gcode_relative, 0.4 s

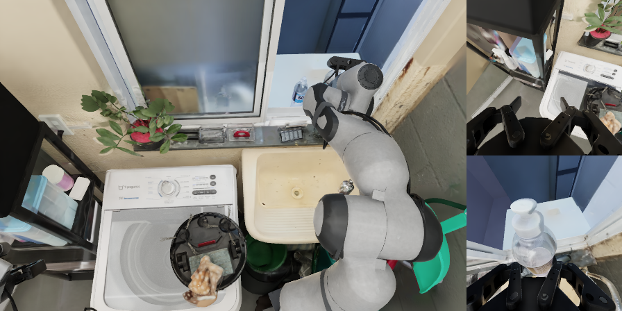R 613 -679 556, 52 -21 -83, -47 -88 -7, 59. L 348 390 591, 46 0 -89, 0 -100 0, 88. Camera 51 -84 1406, 45 -17 -88, -35 -93 0

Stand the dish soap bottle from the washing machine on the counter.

T1 G91 G1 X67.5 Y-87.1 Z-11.9 A-2.7 B-2.2 C-2.1 S18.4
